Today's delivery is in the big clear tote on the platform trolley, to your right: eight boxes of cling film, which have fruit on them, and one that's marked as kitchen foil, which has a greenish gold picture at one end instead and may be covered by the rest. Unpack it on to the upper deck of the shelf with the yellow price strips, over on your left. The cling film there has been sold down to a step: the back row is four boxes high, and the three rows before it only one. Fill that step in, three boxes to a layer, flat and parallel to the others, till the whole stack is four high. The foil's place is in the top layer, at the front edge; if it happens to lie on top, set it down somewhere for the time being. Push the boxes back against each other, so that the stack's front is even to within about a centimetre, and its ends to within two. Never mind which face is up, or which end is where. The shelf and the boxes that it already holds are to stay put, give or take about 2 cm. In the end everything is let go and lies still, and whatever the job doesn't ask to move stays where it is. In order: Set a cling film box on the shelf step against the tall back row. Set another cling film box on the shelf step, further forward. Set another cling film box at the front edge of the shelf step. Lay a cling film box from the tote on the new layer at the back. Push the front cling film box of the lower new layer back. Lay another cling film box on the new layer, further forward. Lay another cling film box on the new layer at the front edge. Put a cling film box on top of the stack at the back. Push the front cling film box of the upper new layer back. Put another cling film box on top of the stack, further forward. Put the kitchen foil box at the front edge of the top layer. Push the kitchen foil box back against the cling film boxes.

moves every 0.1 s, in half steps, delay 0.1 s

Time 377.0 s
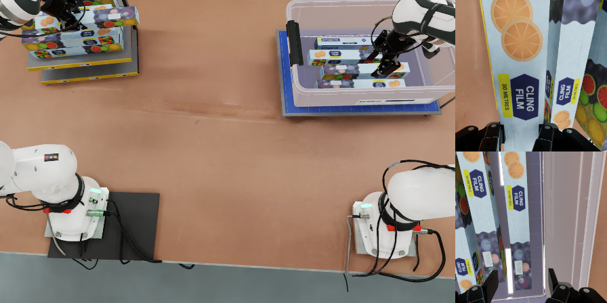C572 R629739397477597492501492400065e640620295 L385725432527592528488474596037e378620304

R532586508502500494500 L430534501
R530586507 L428534503
R524570505 L442532505
R520564507 L448530506
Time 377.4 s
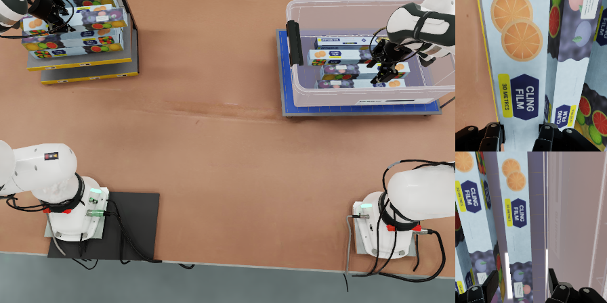C572 R633750397479597492501492400065e641621301 L375727432527592528488474596037e377620305

R518554507 L456528508
R516550507 L460528510
R516546505 L462526510
R514540505 L466526510
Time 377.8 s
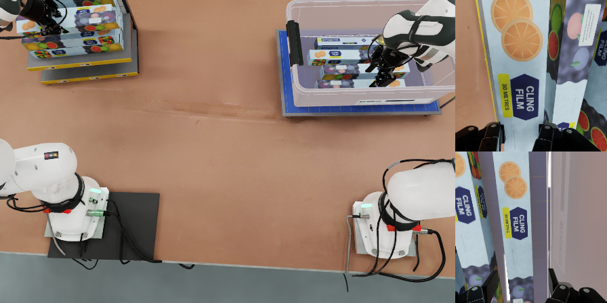C572 R634757398479597491501491400065e641622306 L369729432527592528488474596037e376620306

R510530506 L476522509
R510526506 L480522509
R510526506 L480524509
R510528506 L478526509
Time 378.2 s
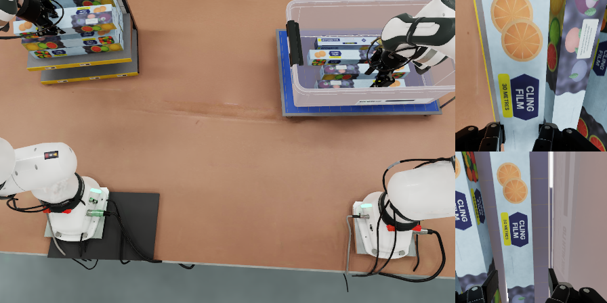C572 R635760398479597491501491400065e641623308 L366730432527592528488474596037e375620308

R512530505 L476528509
R512530503 L476526509
R510524504 L480524509
R508520504 L486520509
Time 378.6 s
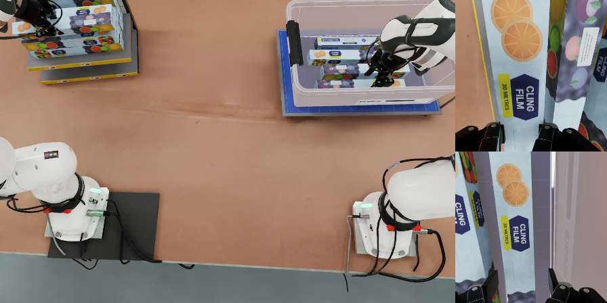C572 R636762398479597491501491400065e641623310 L364731432527592528488474596037e375620309

R506514504 L488518509
R506512504 L490518508
R506512504 L490518508
R506512504 L492516506
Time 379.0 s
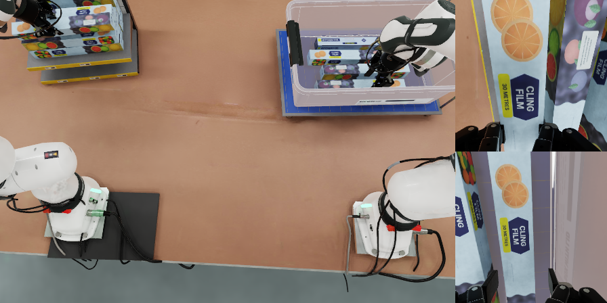C572 R636763398479597491501491400065e641624311 L364731432527592528488475596037e374621309

R506510502 L494512506
R504508502 L496506504
R502504500
R500502502
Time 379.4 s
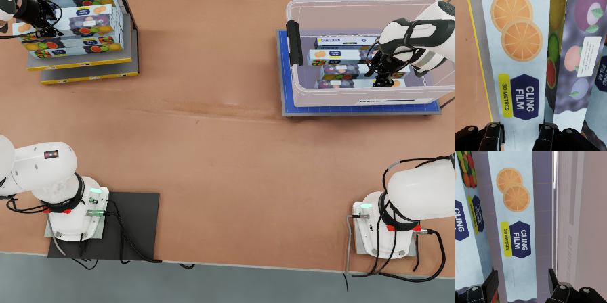C572 R637765398480598492501492400065e641624311 L363734433527593527488476596037e373621312

R498500500 L500496498
L500496496
L502498496
L502498496
L500498496
L502498496
L502498496
L500498496
L500498496
L500498496
L500498496
L502498496
L502500496
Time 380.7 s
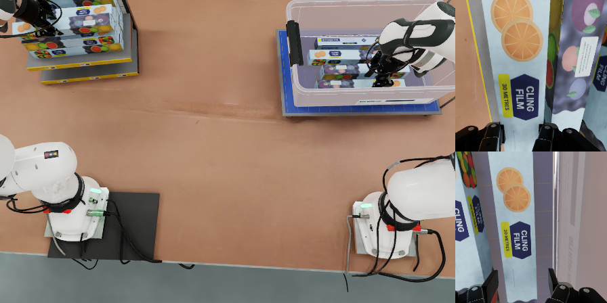C572 R637765398480598492501492400065e641624311 L362734434527592527488476596037e373621312

L502500496
hold
hold
hold
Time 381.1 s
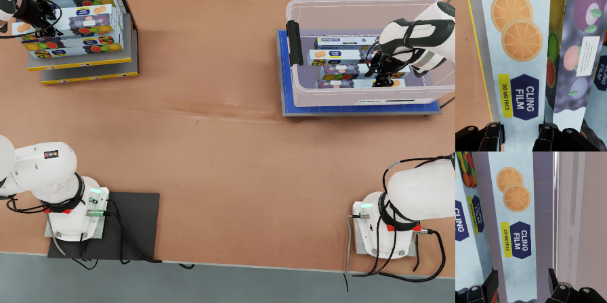C572 R637765398480598492501492400065e641624311 L363733433527592527488475596037e374621312

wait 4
R496502504 L494506506
R494508506502498500500 L493510514
R494516506 L491512522
R496524504 L492514532
R498534502 L492514536
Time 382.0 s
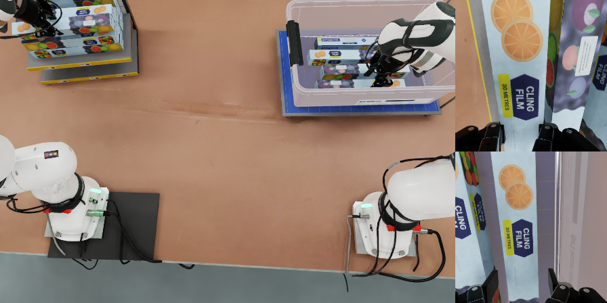C572 R636765399480598493501494400065e641624312 L362733433526592528488475596037e374621312

R500538502 L492516540
R500538502 L492516540
R500530502 L494516536
R500526502 L494518532
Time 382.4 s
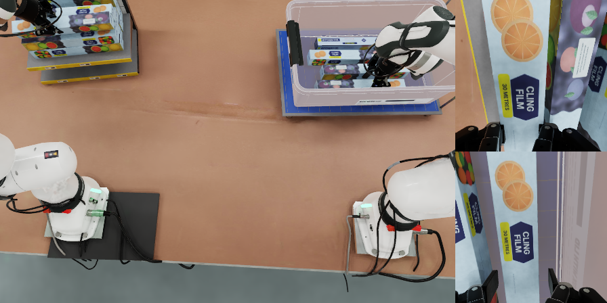C572 R636769399480598494501494400065e641625314 L362734436526592528488474596037e373621313

R500524502 L495520528
R500524504 L495520528
R500526504 L495520528
R500522502 L495518526
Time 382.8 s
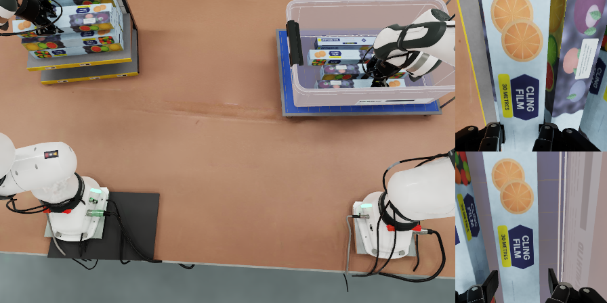C572 R636771399480598494501494400065e641626316 L362734437526592528488475596037e373622315

R500518502 L495516526
R500512502 L495514524
R500510504 L495512524
R500508504 L495512524
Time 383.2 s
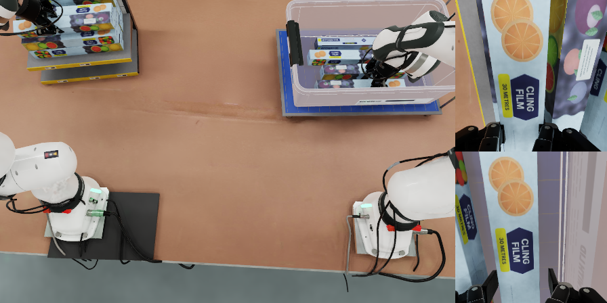C572 R636773399480598493501493400065e641626317 L362735437526592527488475596037e373622316

R500508504 L495512522
R500506504500500500460 L497510516498502500514
R498504504500500500460 L498508508500502500512
R498502504500500500460 L500502502500502500512
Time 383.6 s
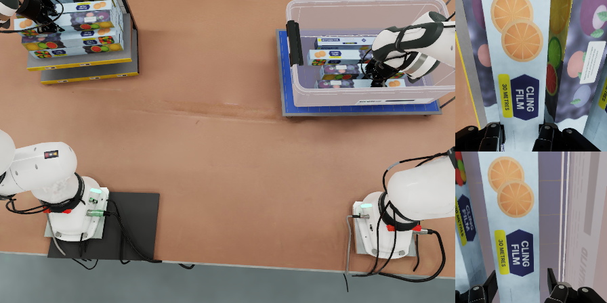C572 R636774398480598493502494400055e641626318 L361736440527592527488475596039e372623319

R498500504500500500460 L502500496500502500508
R498500502498500500463 L502498494
R498500502498500500463 L502498492
R498500502498500500463 L502498492
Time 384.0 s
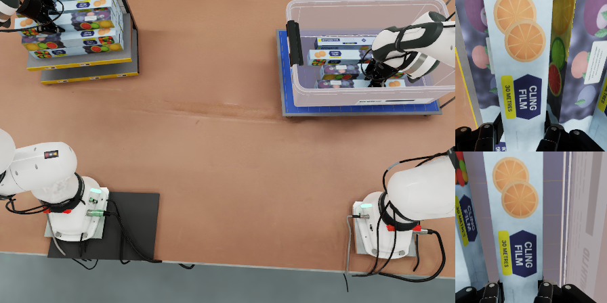C572 R636774399480598494502494400038e641627318 L361737441527592527488475596049e371623320

L502498492
L502498492
L502498492
L502498492
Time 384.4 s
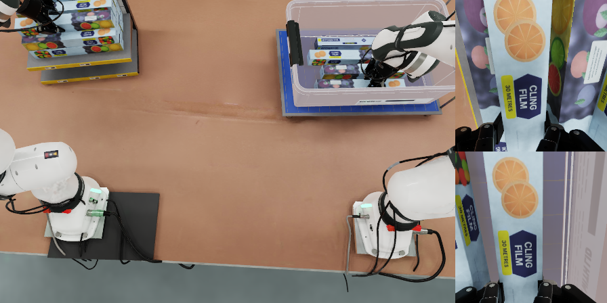C572 R636774399480598494502494400037e641627318 L361737441527592527489475596049e371623320

L502498492
R500500496 L502498492
R500500496 L502498492
R500500496 L502498492
R500500496 L502498494
R500500496 L502498494
